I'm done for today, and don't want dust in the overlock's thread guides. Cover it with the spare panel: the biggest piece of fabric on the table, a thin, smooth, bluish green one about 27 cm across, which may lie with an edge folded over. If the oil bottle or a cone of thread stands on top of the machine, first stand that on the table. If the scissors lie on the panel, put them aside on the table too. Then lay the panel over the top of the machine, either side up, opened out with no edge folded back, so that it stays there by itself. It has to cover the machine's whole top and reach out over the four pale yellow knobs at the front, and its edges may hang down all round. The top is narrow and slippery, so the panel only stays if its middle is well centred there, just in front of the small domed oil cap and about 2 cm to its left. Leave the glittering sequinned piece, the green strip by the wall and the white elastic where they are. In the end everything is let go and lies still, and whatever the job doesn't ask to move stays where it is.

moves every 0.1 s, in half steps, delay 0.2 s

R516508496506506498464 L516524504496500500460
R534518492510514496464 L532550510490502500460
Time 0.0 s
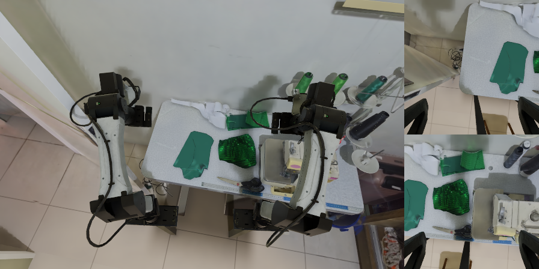C561 R579661348503588548600500494098 L445664356501589545600500498098

R546522490516518494481 L546570514488502500460
R536504498516514492500 L530546514494500502471
R536498504520512490500 L526544518496496502481
R542502506522514490500 L528548522496496502495
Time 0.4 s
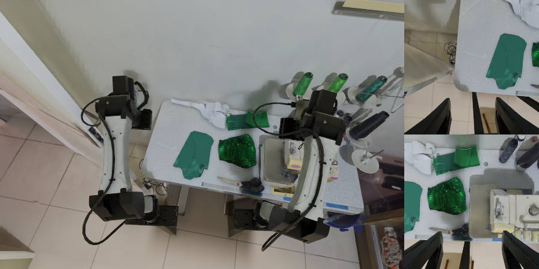C561 R583666345507587548599500487063 L451672356503593538600499494042

R552514498522518490500 L540570522492498502500
R538502502520512492500 L530552520494498502500
R538498506522512490500 L528550522496496502500
R542500508522512488500 L530552524496494502500
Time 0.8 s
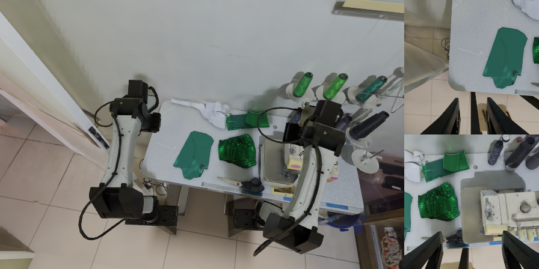C561 R589669343514584552597498477063 L457681357503594533600500492030

R550510502522516488500 L540570522492496502500
R538500506520512490500 L530554518492498502500
R538496508522512490500 L528554520494496502500
R544498506524512488500 L532554520494496502500
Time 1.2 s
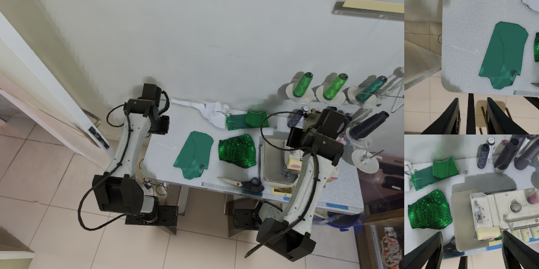C561 R595673342521580556595496469063 L463690359502596528600500491030

R552506500524516488500 L542572520490498502500
R536496506520510490500 L532556514492498502500
R536492510522510490500 L530556516492496502500
R542494508524512488500 L532556516494496502500
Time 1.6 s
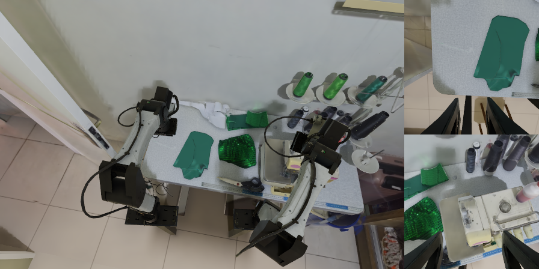C561 R602677340529576558592495460063 L469699361502597522600500490030

R550506502524516488500 L542572518490498502500
R538496506520510490500 L532558510490500502500
R538490508524510490500 L530556512492498502500
R544492508526512488500 L534558514492498502500
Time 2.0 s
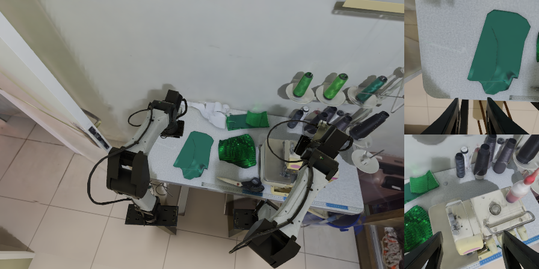C561 R608680338537571560588494453063 L475708363501599517599501489030

R550502502526518488500 L544574514488500502500
R536494506522512490500 L532560508490500502500
R540488508524512488500 L532556510490498502500
R546488504526514486500 L536554512492498500500
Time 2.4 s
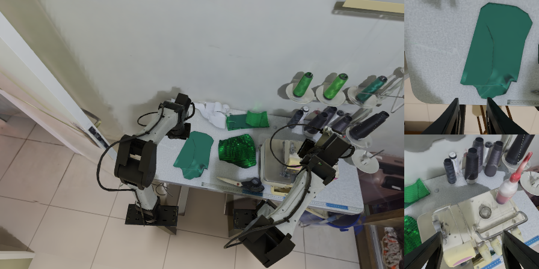C561 R613684337543566561584495445063 L481718365500599511599501488030

R550496500526516486500 L544566514488498500500
R540490504522512488500 L538550512492500500500
R536482508522510488500 L534538516494498498500
R532478510522508488500 L530526516496498498500
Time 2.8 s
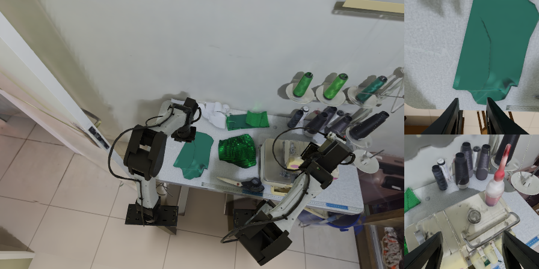C561 R619688335551561561579497438063 L485728366498600505599503487030

R530486506518508490500 L530528516
R526488506516508490500 L528530508494500498500
R524486506516506492500 L524526502494500498500
R522486506514506492500 L520520504494498498500
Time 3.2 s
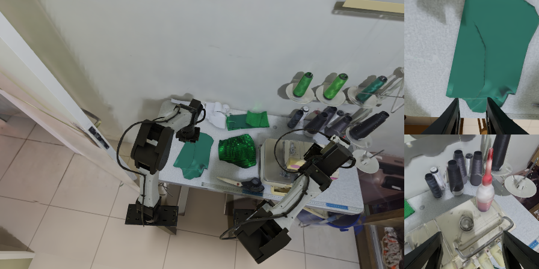C561 R623688335556556562575498434063 L489734368498600503599503487030

R522488504512506492500 L518516504
R518488504510504494500 L518516504494498498500
R518490502510504494500 L516516502494500498500
R518490502510504494500 L516518500494500498500
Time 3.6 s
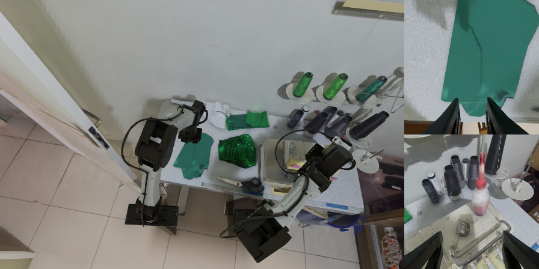C561 R626689335558553562573499432063 L491737369498600502599503487030

R514490504510504494500 L512512498
R510490506508502496500 L510508498
R508488506508500496500 L510504498
R508488506506500496500 L508502498
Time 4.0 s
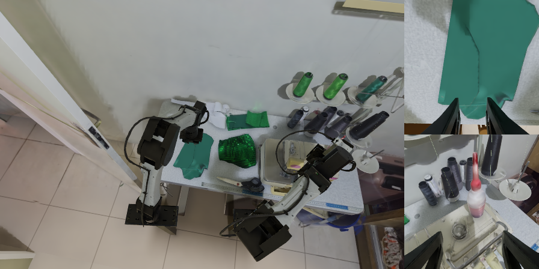C561 R627689335560551562572499430063 L493739369498600500599502487030

R506488504506500496500 L508504498
R506488504506500496500 L506504498
R504490504 L506504496
R502494504 L504502496
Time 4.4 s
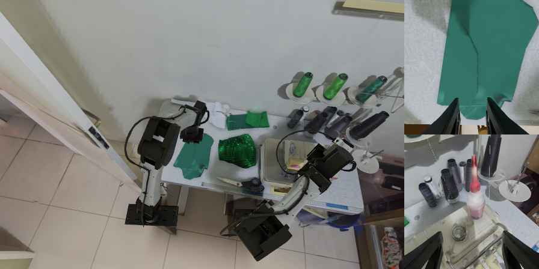C561 R628689335561550562572499430063 L493739370498600500599502487030

R500496502
hold
hold
L498500496
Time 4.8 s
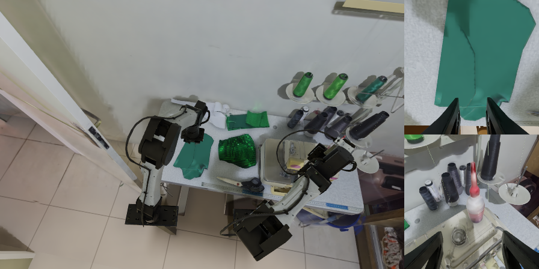C561 R628688335561548563572500430063 L494739370499600500599501487030

L498500496
L498500498
L498500498
hold
hold
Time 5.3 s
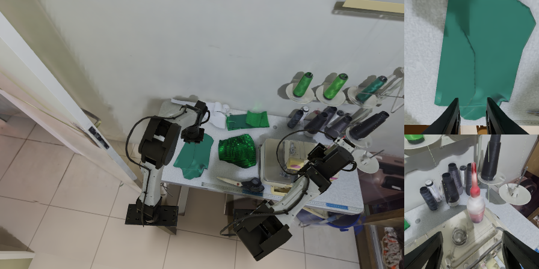C561 R628687336561548563572500430063 L494739370499600500599501487030

R518514518 L500530498
R536528534 L502558498
R548536546 L502578498
R538522536 L502568496
R532504532504502492500 L504556500502498500500
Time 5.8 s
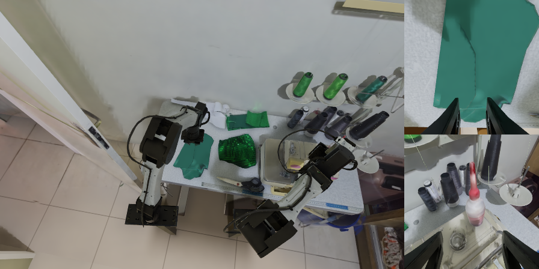C561 R631691338560550562572501430063 L494743369498600499599501487030

R532492530506502490500 L506544504506498498500
R532500532504502494500 L504544504506498498500
R530502528502502494500 L500542498
R526492526504502494500 L500536498
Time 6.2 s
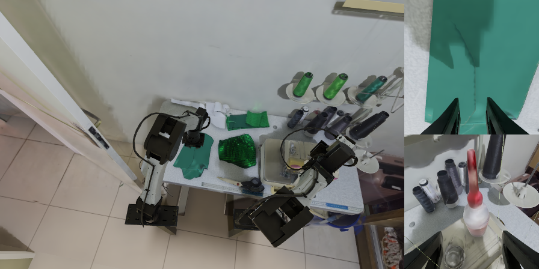C561 R635696342560550563572501430063 L495752369498600498599501487030

R524484524504502492500 L500530500
R524482522504502492500 L500528498
R524484522504502492500 L500528496
R522488522502502494500 L498528494
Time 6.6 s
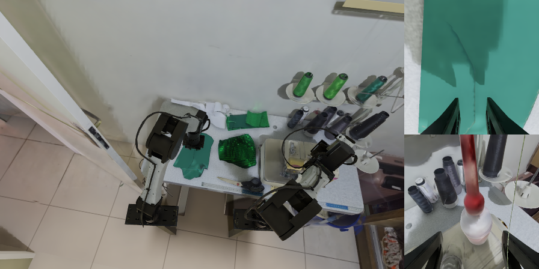C561 R638699345559551562572502430063 L495756369499600499599501488030

R520488520502502494500 L498526494
R516484518502502494500 L496520494
R514482514502502494500 L498514494
R512482512502502494500 L496510494
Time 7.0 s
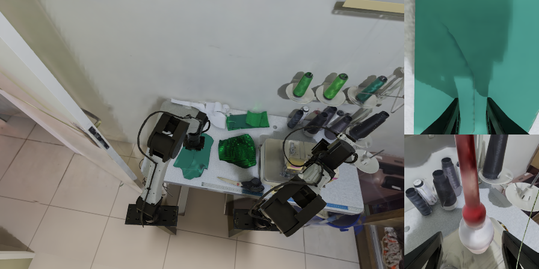C561 R640700346560550562572501430063 L495759369499600499599501488030

R510482510 L496510494
R510484510 L496510492
R510486510 L496510492
R508488508 L496508494
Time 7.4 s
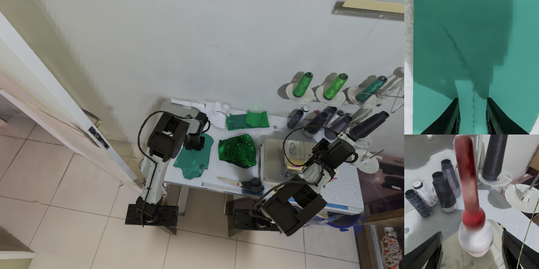C561 R640699347561550562571501430063 L495759369499600500599501488030

R504492504 L498504496
hold
hold
hold
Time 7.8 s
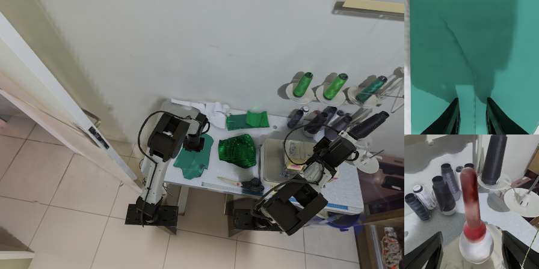C561 R641698348562548562571500430063 L495760368499600499599501488030

hold
R500500500500500500460 L500500500500498500469
R500500500500500500460 L500500500500498500469
R500500500500498500460 L500500500498500500489
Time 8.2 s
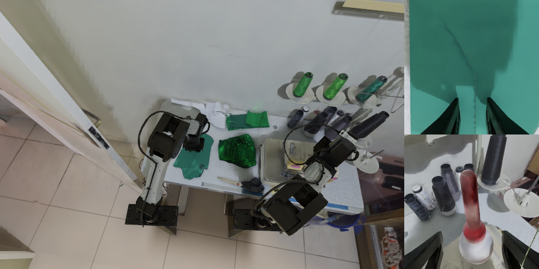C561 R641698348562548562571500429053 L495761368499600499599501488020

R498502500500498502470 L498500500500500500492
R498502500500498502470 L500500502500500500492
R498502500500498500470 L500500502500500500492
hold
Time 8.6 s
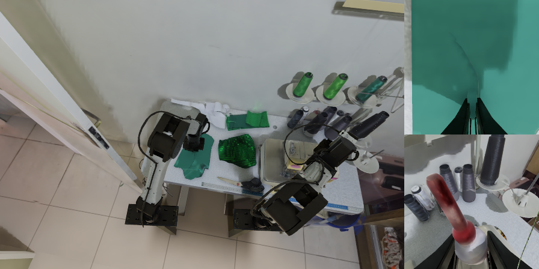C561 R642697348563548562570500429031 L495761368499600499599501488008

hold
hold
hold
hold
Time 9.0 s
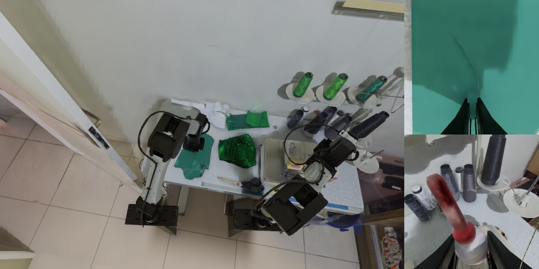C561 R642697348562548562571500429031 L495761368499600499599501488008

hold
R494472502 L498490502496502500492
R490444506 L498480502492502500492
R486414508 L498472502488504498492
R462418520502494498490 L496464500486506498492
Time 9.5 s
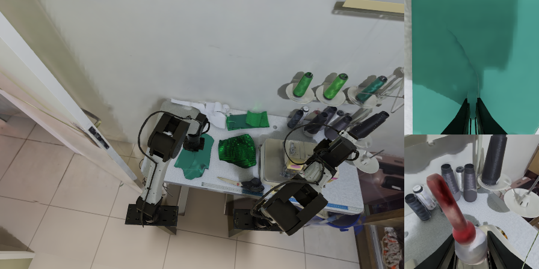C561 R641697348561549562571500430031 L495760368499600499599501488008

R438442528500488500490 L492464498484506498492
R422476532496484504490 L488466494482506498492
R444494518494490506490 L490476490484506498492
R448492520498492502490 L488476488482506498492
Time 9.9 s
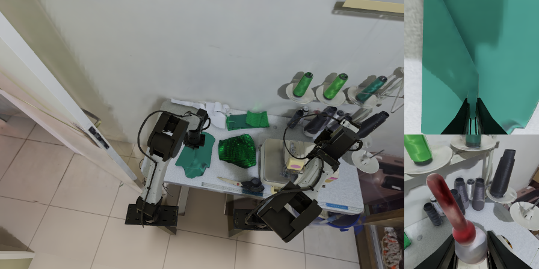C561 R635685354558546568576500435031 L496756370500600495599500487008

R444486524500492500490 L488474488482506498492
R428484536502486498490 L488468492482506498492
R444488524502490500490 L490472490486506498492
R448492522500492500490 L488472490484506498492
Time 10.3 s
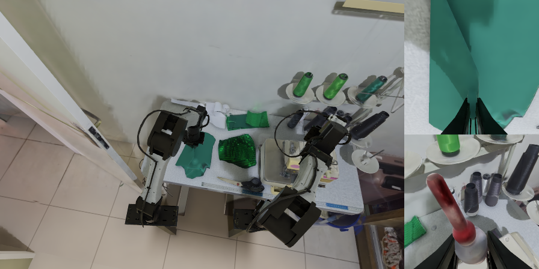C561 R625685359550549571582500443031 L495753371500599489599498486008

R444496524500492500490 L486474488484508496492
R430496532500488500490 L486470494484508496492
R448494522500492500490 L486474492486508496492
R452494520500494500490 L486474492486508494492
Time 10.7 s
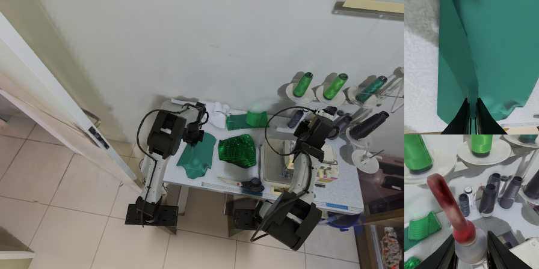C561 R614685365543549576587500451031 L494750371500599484599497484008

R448494524500494498490 L484474490484510494492
R432492536502490498490 L482470494484512494492
R450492526502494498490 L484474494488510494492
R456494528502494500490 L484474492488510494492
